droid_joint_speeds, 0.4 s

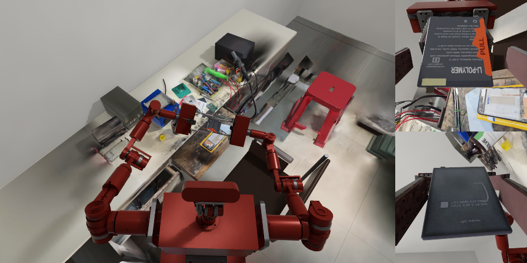R joints 146 -88 -96 -32 100 79 43, 550 -49 126, 17 98 6, -70 17 -69, 65. L joints -150 -97 121 -41 -91 71 122, 555 -7 132, -4 -95 -31, -68 25 -69, 89. Camera -166 29 1185, 54 2 -84, 3 -100 0

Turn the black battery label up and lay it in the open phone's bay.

[0.00, 0.00, 0.00, 0.00, 0.00, 0.00, 0.00, 0.75, -0.01, -0.02, -0.01, 0.03, 0.01, -0.01, 0.02, 0.07]
